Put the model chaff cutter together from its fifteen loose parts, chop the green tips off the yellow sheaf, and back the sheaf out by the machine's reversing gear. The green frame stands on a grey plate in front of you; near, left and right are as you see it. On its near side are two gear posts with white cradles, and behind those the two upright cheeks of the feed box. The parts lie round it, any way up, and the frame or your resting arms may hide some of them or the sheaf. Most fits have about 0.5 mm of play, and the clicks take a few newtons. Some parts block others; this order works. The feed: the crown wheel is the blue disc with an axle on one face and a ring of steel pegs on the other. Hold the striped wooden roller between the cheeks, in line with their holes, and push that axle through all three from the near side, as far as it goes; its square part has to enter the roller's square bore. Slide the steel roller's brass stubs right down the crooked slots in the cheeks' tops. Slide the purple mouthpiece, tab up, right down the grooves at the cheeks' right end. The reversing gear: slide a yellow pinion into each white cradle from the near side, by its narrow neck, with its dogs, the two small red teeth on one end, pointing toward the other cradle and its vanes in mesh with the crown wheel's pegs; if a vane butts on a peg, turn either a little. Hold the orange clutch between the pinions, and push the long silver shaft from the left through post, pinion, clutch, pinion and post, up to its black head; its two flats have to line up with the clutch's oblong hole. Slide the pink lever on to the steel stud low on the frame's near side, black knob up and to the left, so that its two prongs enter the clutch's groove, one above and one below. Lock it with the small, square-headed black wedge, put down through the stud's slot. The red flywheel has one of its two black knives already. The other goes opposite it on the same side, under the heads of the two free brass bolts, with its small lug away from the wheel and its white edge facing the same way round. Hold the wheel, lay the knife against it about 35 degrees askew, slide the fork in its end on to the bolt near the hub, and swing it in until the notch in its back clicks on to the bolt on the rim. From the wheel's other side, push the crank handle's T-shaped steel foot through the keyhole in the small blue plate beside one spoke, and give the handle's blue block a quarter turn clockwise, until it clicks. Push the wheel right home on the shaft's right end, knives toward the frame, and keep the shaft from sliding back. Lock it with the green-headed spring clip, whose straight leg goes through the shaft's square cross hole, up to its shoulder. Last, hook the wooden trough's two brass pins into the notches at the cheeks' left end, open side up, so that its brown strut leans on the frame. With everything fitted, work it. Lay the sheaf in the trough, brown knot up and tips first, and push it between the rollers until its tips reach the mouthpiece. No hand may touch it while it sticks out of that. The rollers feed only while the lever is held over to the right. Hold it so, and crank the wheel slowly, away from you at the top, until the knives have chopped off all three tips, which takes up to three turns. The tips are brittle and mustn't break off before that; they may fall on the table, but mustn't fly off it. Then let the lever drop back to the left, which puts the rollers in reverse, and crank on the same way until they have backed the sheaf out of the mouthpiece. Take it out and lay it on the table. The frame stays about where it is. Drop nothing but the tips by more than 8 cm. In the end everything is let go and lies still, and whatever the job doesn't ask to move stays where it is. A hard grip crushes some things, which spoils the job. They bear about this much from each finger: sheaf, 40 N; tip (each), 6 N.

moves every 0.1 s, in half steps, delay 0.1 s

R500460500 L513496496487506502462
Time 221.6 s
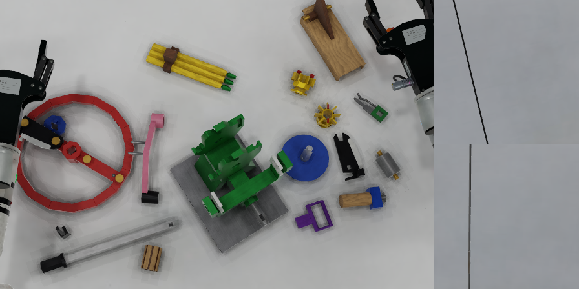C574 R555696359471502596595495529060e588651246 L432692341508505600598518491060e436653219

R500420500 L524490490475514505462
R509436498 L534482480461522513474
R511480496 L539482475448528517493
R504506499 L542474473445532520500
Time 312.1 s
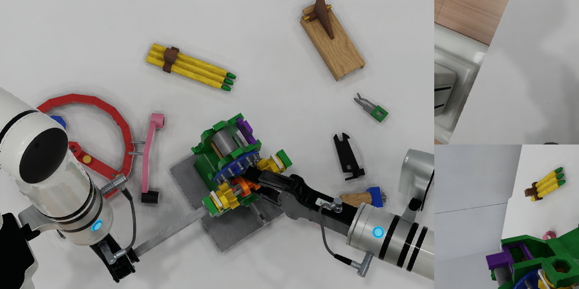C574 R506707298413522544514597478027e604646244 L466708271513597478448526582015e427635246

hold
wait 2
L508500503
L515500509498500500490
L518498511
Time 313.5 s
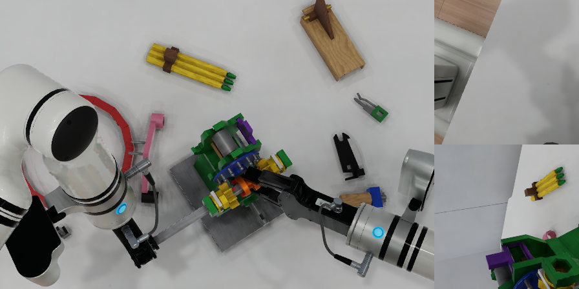C574 R506707298413522544514597479027e604646244 L473708275514596477449527581015e433634251

L507500505
L509500506
L509500506
L504500503
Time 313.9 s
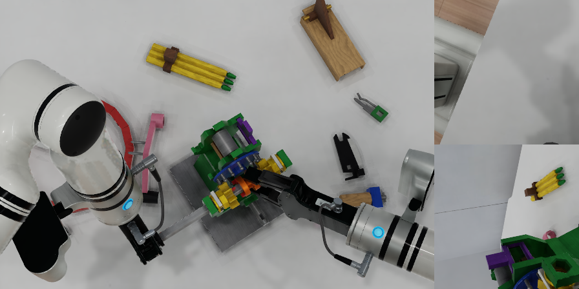C574 R506707298413522544514597479027e604646244 L474708277514596477449527582015e434633252

hold
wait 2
R500500500500500498514
hold
hold
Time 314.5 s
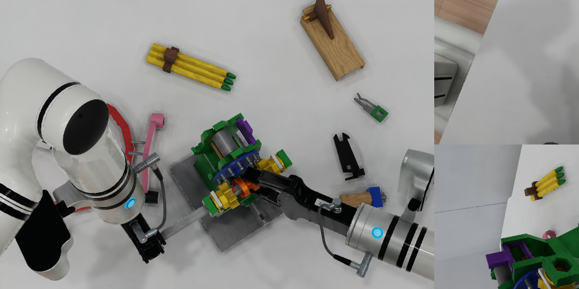C574 R506707298413522544514597479037e604646244 L474708277514596477449527582015e434633252

R502502500500500500493
R502502500500500500490
R500502500498500500493
hold
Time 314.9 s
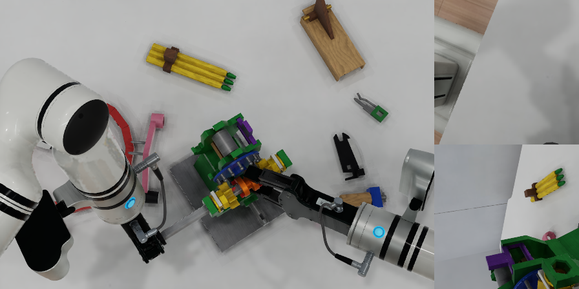C574 R506707298413523544514597478031e604646244 L474708277514596477449527582015e434633252

hold
hold
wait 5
R514496492
R529492485
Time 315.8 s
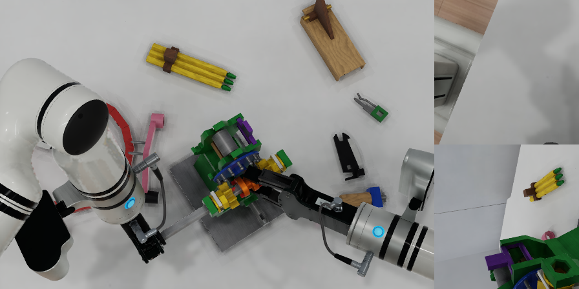C574 R507706298413522544514597478030e605645244 L474708277514596477449527582016e434633252

R526496489
R522498490
R523496488
R525496488
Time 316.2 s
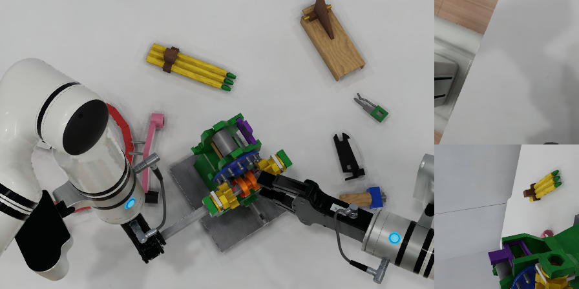C574 R512705295413522544514597478030e609644242 L474708277514596477449527582016e434633252

R518498493
R507500495e505504483 L506500503
R503500496e501506482 L511500506
L511500506
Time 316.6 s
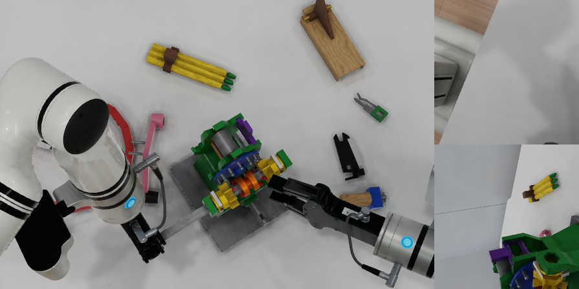C574 R514705295413523544514597478030e611643240 L475708277513596477448527581016e435633253

L513500508
L513500508
L515500509
L511500506
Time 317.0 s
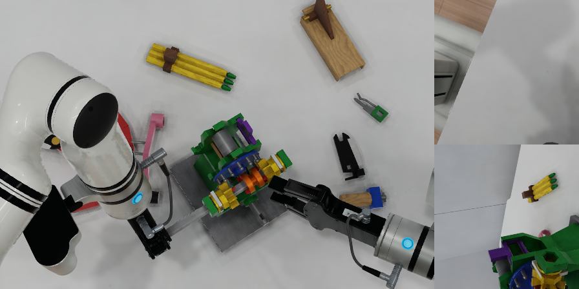C574 R514705294413523544514597478030e611643239 L477708278513596477448527581016e436633254

L507500505
L506500503
L504498503
L504498503
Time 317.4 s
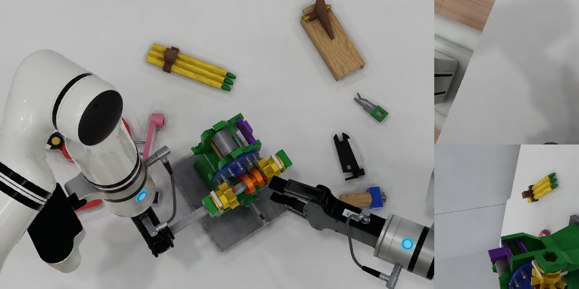C574 R514705294413523544514597478030e611643239 L477708278513596477449527581016e437632254

L504500503
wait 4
L504500503
L507500505
L509500506
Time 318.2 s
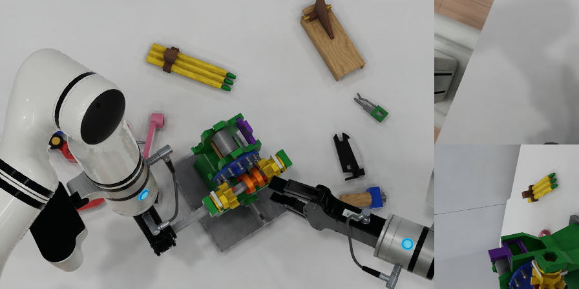C574 R514705294413523544514597478030e611643239 L478708279514596477449527581016e438632255

L507500505
L507500505
L507500505
L507500505
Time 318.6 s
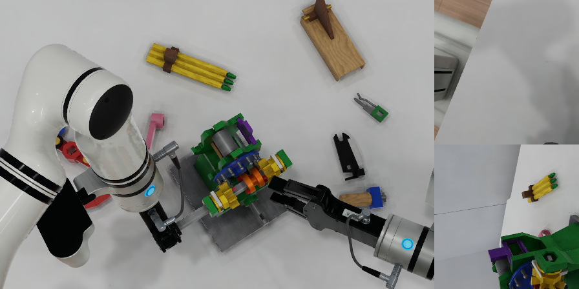C574 R514705294413523544514597478030e611643239 L480708280514596477448527581016e439632256

L507500505
L506500503
hold
hold
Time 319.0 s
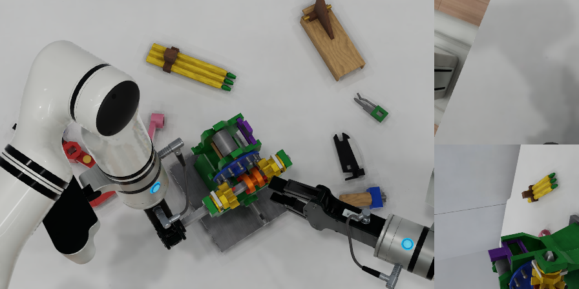C574 R514705294413523544514597478030e611643239 L481708281513596477449527582016e441631256

hold
L506500503
L511500506
L509500506
L509500506
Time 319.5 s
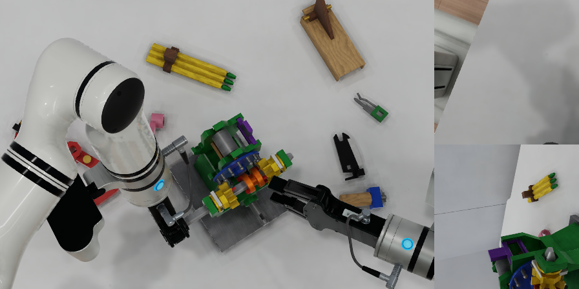C574 R514705294413523544514597478030e611643239 L482708281513596477448527581016e442631257

L511500506
L511500506
L509500506
L509500506
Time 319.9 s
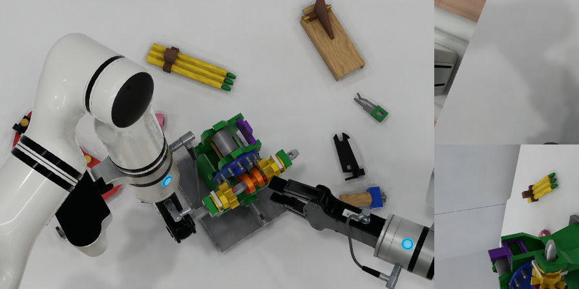C574 R514705294413523544514597478030e611643239 L484708283513596477448527581016e444630258

L506500503
hold
hold
hold
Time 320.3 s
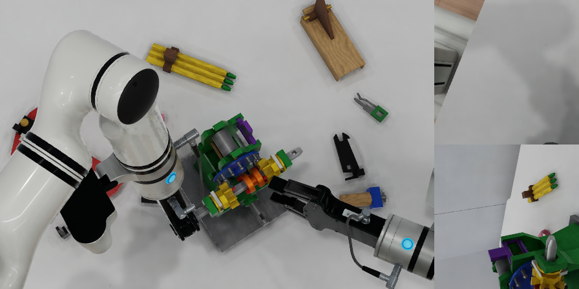C574 R514705294413523544514597478030e611643239 L485708283514596477449527582016e445630259

L508500503
L513500508
L515500509
L513500506
L513500506
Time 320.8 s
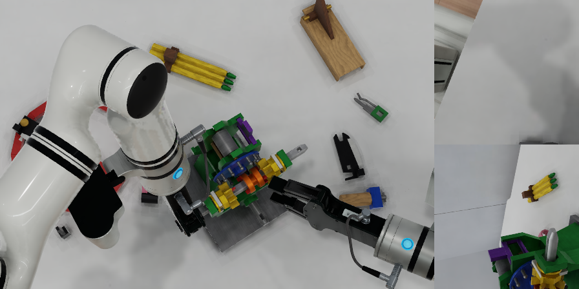C574 R514705294413523544514597478030e611643239 L487708285513596477448527581016e447629260

L509500506
L509500506
L509500506
L508500503
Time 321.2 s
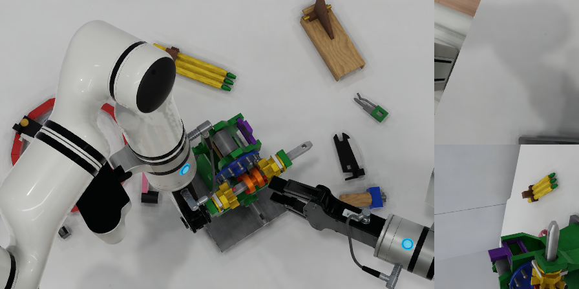C574 R514705294413523544514597478030e611643239 L489708286513596477449527581016e449628261

hold
hold
hold
L502500500500500500514
L502500500500500500509
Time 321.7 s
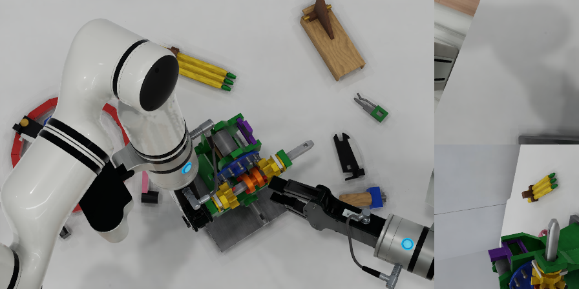C574 R514705294413523544514597478030e611643239 L489708286513596477449527581017e449628261

L502500500500500500506
hold
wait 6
R500480500492492497500 L497482506
R500460500483484495500 L494462509
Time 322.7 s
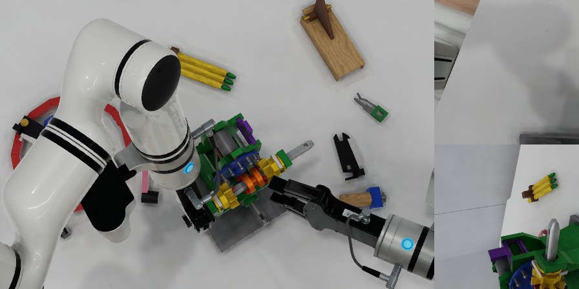C574 R513704294412525541515596474030e613642239 L489707286513596477448527581024e448628261

R503446507500496498500 L490464512515510495500
R505450507520510502500 L486474512530522491500
R503478494509510504500 L475496504541532489500
R503498494 L471508501549538487500
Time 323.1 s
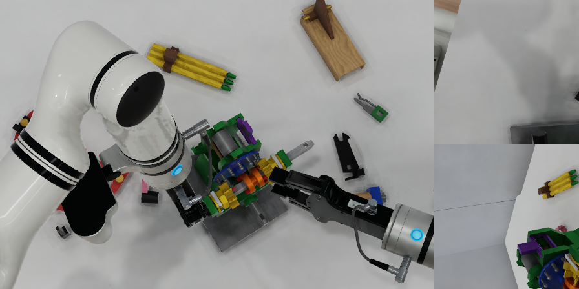C574 R514695294413522543514597479030e617638240 L487701289516599493463512592024e438631255

L472512497551538487500
L472512495553538487500
L472512495551540489500
L471514493548538493500
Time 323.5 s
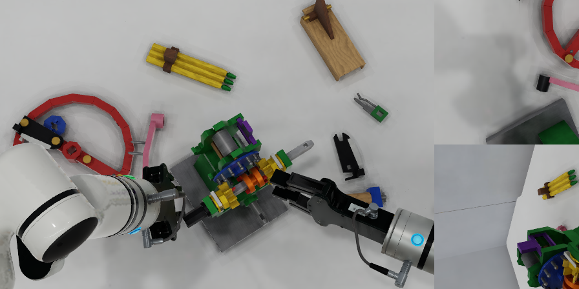C574 R514695294413522543514597478030e617638238 L482703289527593525493476597024e422638235

L472518495547540500500
L473520491545542508500
L475520491543540520500e484506412
L477522492539538530500e499510429
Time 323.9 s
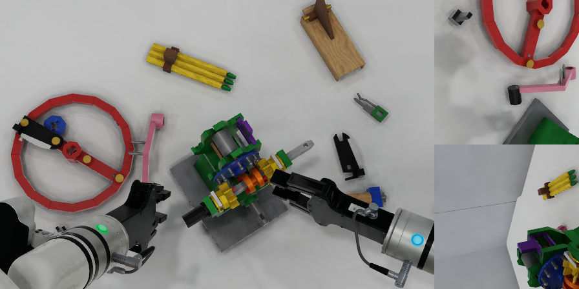C574 R514695294413522543514597478030e617638238 L476706290532583546526446580024e413640215

L490522490534538537500
L492522490531534542500
L495520493531534544500
L497520493530534546500
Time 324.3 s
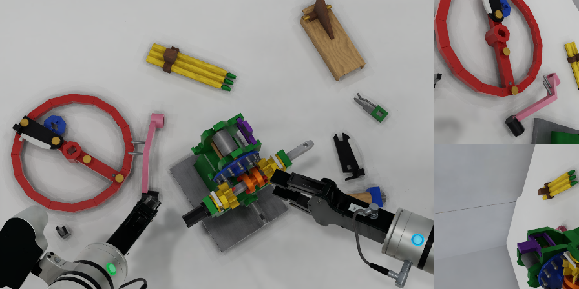C574 R514695294413522543514597478030e617638238 L473711289521578559563444553024e416643204

L496522491530534546500e541528441
L496524491530534546500e545524431
L492528488528530546500
L494526489530532546500
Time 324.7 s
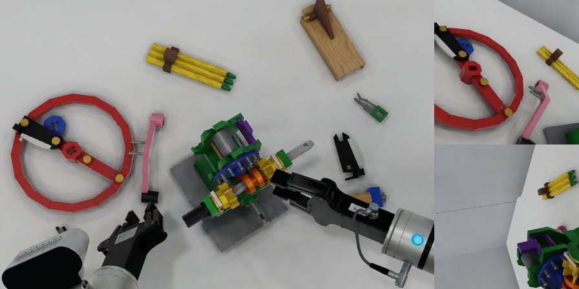C574 R514695294413522543514597478030e617638238 L471715289510568572590463522024e423647194

L494526489530534546500
L492528486528534548500
L494524489521526539500
L498520489517520530500e536504468
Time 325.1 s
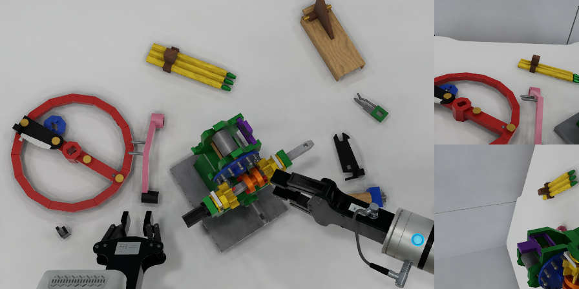C574 R514695294413522543514597478030e617638238 L469719287508555583600493495024e430648185

L497510495509510516500e524502480
L499508494
hold
hold
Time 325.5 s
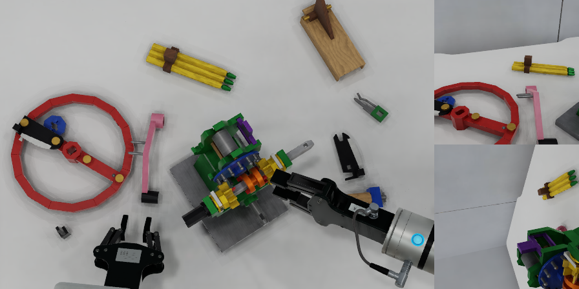C574 R514695294413522543514597478030e617638238 L469720287508552585600500490024e434649183

hold
L504504521
L507508542
L509508552
L509510548
L507508540
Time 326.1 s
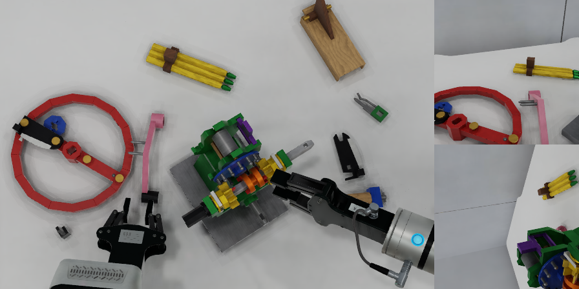C574 R514695294413522543514597478030e617638238 L469722295508552585600501491024e435651188

L506504523
L505506519
L505508519e495504528
L505506517e493504529
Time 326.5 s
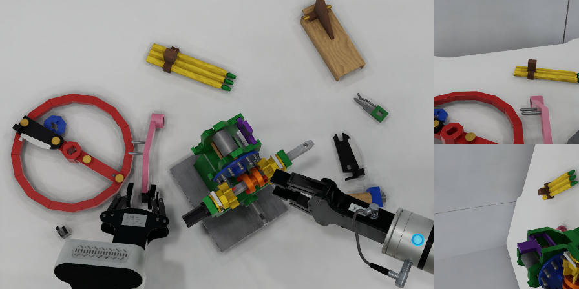C574 R514695294413522543514597478030e617638238 L470724300508552585600500491024e435653193

L503506515
L500506512
L502506513
L504506513
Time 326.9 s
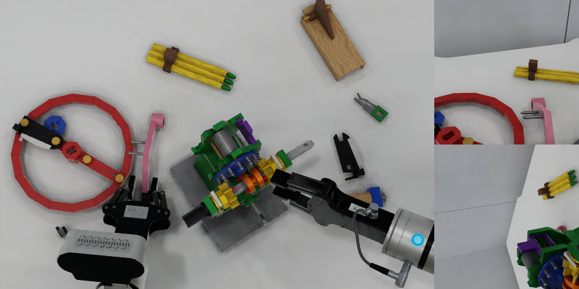C574 R514695294413522543514597478030e617638238 L470725302508552585600500491024e435654197

L504504513
L502502509500500498476e493500517
L502500502500500498476e492498513
L500500500502502502488
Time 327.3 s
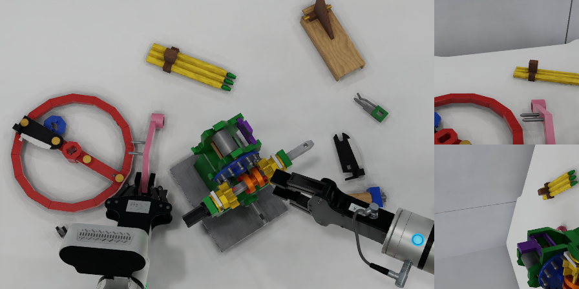C574 R514695294413522543514597478030e617638238 L470726304509552585600499490008e435654199

L500500500500500500494
L500500502500500500494
L500500502500500500494
hold
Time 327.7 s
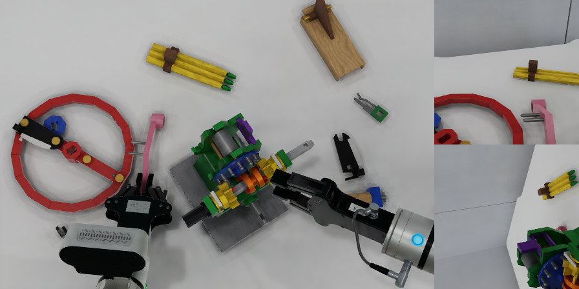C574 R514695294413522543514597478030e618637239 L470726304509552585600500490008e434654199

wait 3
R506504477493490495500 L500472500
R513508452483482491500 L500446502498502500493
R524512423475468483500 L490424521490510488493
R518508448484476487500 L490444523488512488493
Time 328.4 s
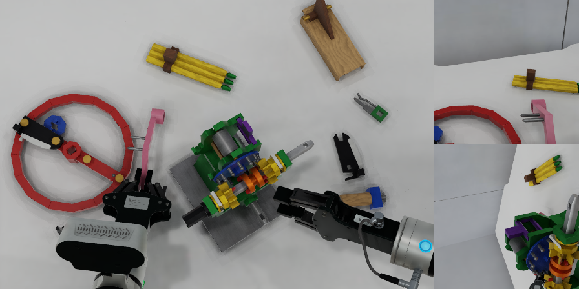C574 R516697283410532528522592467030e620631244 L470718304513555582599497487008e426648203

R522506447486472485500 L483424540488520488493
R525512407471462482500 L487404546477532480493
R533512396469454478500e488430565 L478378563475538479493
R526506423477464482500e489458539 L496370544476540487493
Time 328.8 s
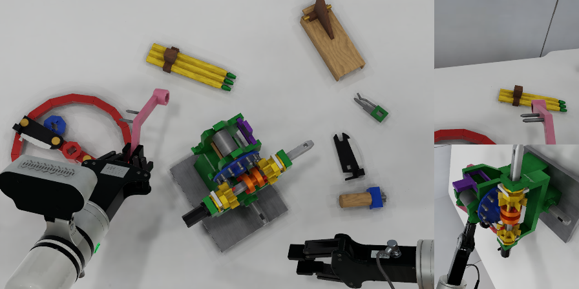C574 R521700266411545498542580458030e621619255 L469702311537564567593477471008e408622224

R521508441484472487500 L512364525477542494493
R510504469493484495500 L544378492482538501493
R503502494 L564388473488532508493
Re509510485 L591420437488534510493
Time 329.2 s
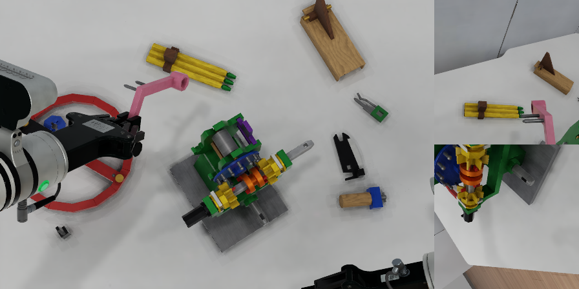C574 R524700259415550484551575458030e619614259 L476680309552573545584467456008e408584244

Re511514482 L593442424491538517494
R502504498 L603474407488542520494e549452531
R500504498 L613496397485548524494e564468548
R497500504 L613536397484550530494e586496573
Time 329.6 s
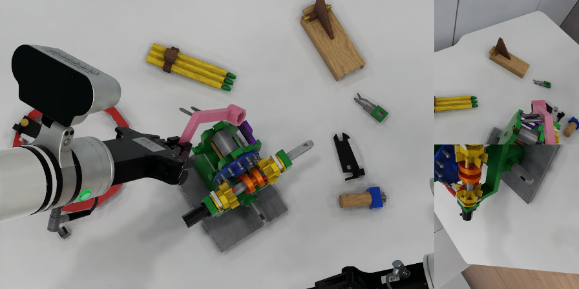C574 R524701258415550484551575459030e621616257 L492675295553580527576468444008e419574251

Re510514479 L602562409486550532494e604520584
Re513516476 L573574436486546542494
R502502498 L550578458484536554493
L533574476487532561493
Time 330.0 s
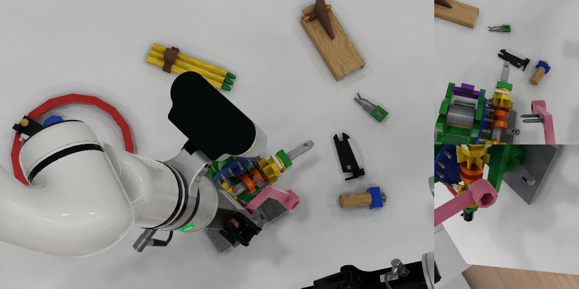C574 R524701258415549484551575459030e621617255 L506689283530595504564482426008e442577264

L520570481488530563493e676566528
Re510514479 L512554488491524551493e639574509
Re510516477 L509544485491518537493
R503502496 L502524490494508519493
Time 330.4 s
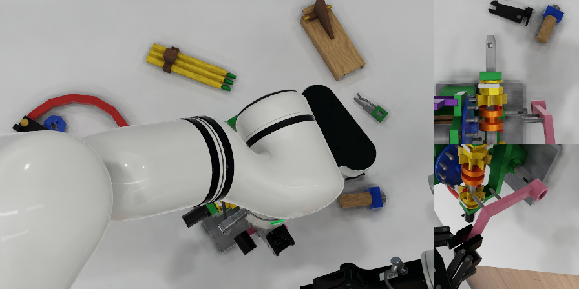C574 R524701258415550484551575459030e622618254 L508700281494600495554499416008e469587269

L504508491499502506493
hold
hold
hold
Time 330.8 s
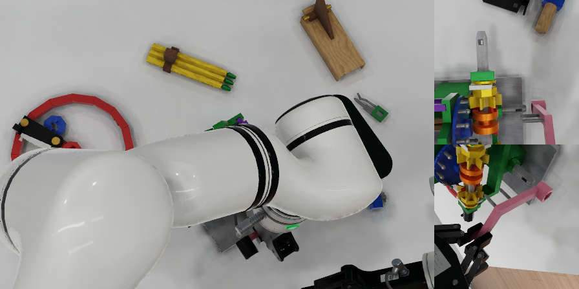C574 R524701259415550484551575459030e622619253 L509701280491599495553500415008e475590269

hold
hold
hold
L500500502
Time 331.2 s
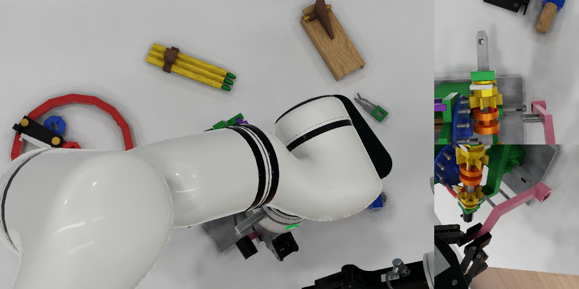C574 R524701259415550484551575459030e623619253 L509701280491599495553500415008e475590269

L499500504
L497500504
L495500503e480522507
L495500503e476528508
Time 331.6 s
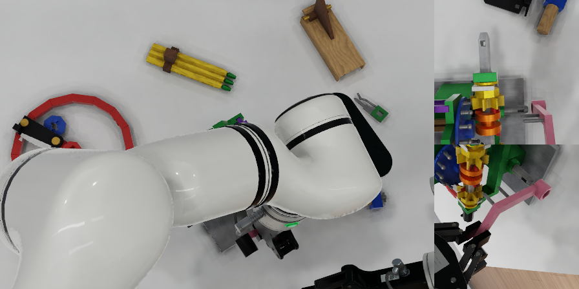C574 R524701258415550484551575459030e623619252 L509701281491600496553501415008e474591269

L496504499
L496502499
L498500502
L497500504e481522503
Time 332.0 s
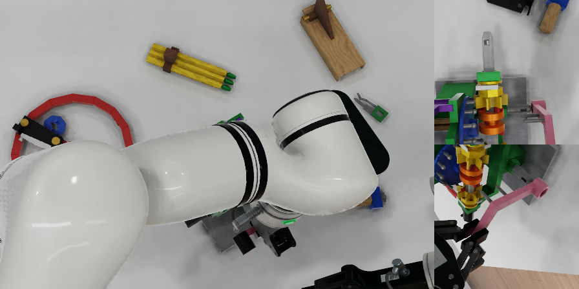C574 R524701258415550484551575459030e623619252 L508701282491599495553501415008e471594270

L497500504e479526504
L496504501
L496502501
L498500502
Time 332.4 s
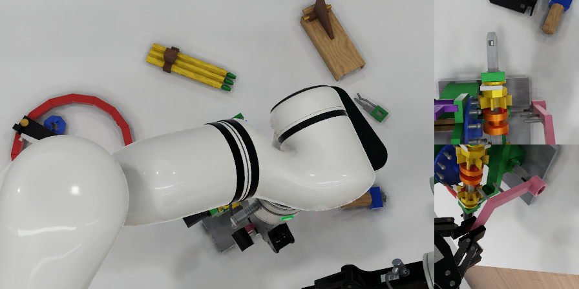C574 R524701258415550484551575459030e623619252 L508701282491599495553501415008e470597270

L498500502
L497500504e487514502
L497500504e487516502
L497502504
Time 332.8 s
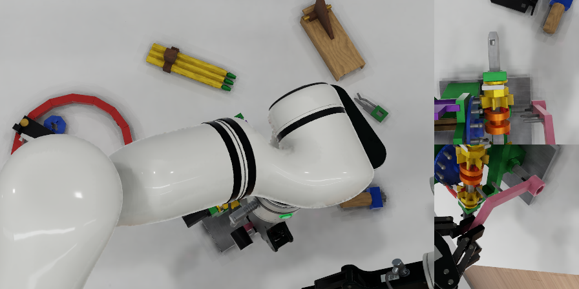C574 R524701258415550484551575459030e623619252 L507701283491599495553500415008e469598270

hold
hold
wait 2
L497500504
L494500509
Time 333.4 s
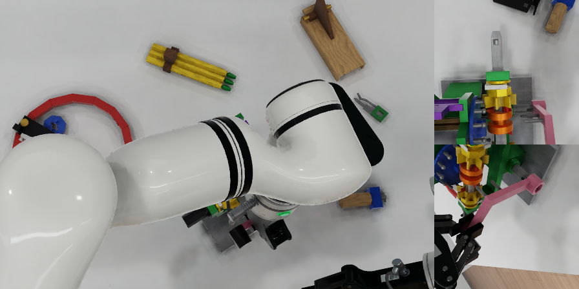C574 R524701258415550484551575459030e623619252 L507701283491599495553500415008e468599270

L492500513
L491500515
L494500511
L495500507
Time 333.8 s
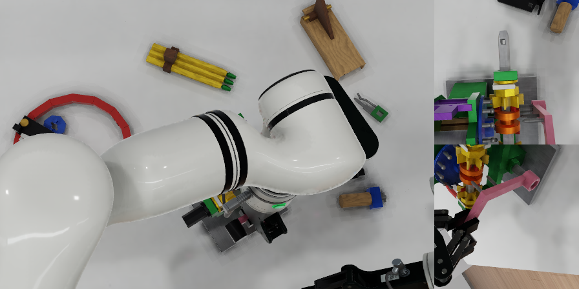C574 R524701258415550484551575459030e623619252 L505701285491599495553500415008e468599270

L495500507
L494500511
L494500509
L495500507
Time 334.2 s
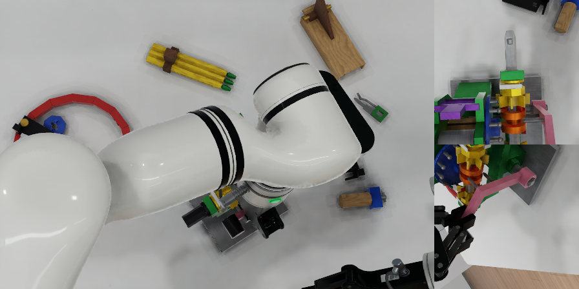C574 R524701258415550484551575459030e623619252 L505701287491599495553500415008e468600270

L495500507
L495500507
L497500506
hold
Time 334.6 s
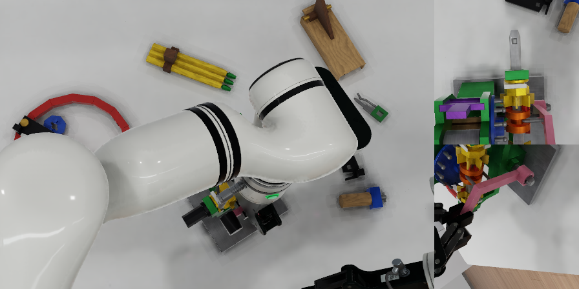C574 R524701258415550484551575459030e623619252 L504701288491599495553500415008e467600270

hold
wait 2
L497500504
L495500505
L495500507501500496493
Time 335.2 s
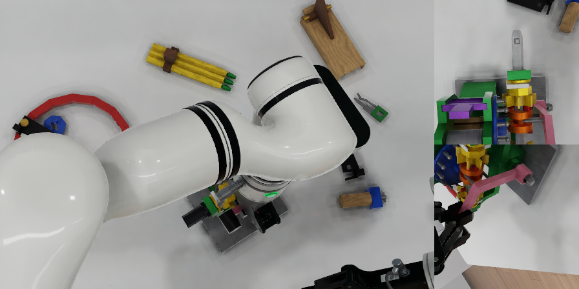C574 R524701258415550484551575459030e623619252 L504701288491599495553500415008e466600270

L493500507
L491502502506498491494
L491504496508500487494
L491504496506502487494
